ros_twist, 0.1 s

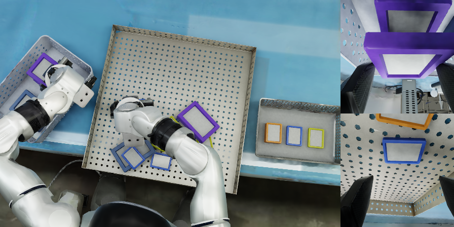R 311 108 54, 39 12 -91, -33 94 -1, 74. L 319 320 84, 21 53 -82, -93 36 0, 65. Camera 135 -35 966, 19 5 -98, 25 -97 0

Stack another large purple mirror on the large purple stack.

right_twist: {linear: {x: 0.005, y: -0.001, z: -0.001}, angular: {x: 0.00, y: 0.00, z: 0.00}}
right_gripper: {position: 0.074}
left_twist: {linear: {x: 0.000, y: 0.000, z: 0.000}, angular: {x: 0.00, y: 0.00, z: 0.00}}
left_gripper: {position: 0.051}
